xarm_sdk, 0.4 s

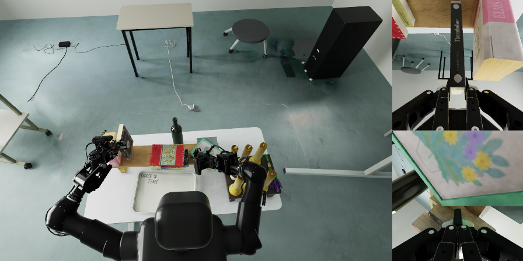R 486 -54 169, 47 52 -71, -78 -12 -61, 0. L 514 344 345, 76 -2 -64, 1 100 -3, 25. Camera -82 -48 1383, 53 -2 -85, -4 -100 0
right.set_servo_cartesian([486.1, -54.2, 168.6, -139.3, 20.6, -64.6])
right.set_gripper_position(0)
left.set_servo_cartesian([514.0, 344.1, 345.1, -177.6, 49.8, -178.6])
left.set_gripper_position(242)

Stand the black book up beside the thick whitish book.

right.set_servo_cartesian([486.1, -54.1, 168.6, -139.4, 20.6, -64.5])
left.set_servo_cartesian([510.7, 350.4, 338.4, -179.9, 49.4, -180.4])
left.set_gripper_position(0)
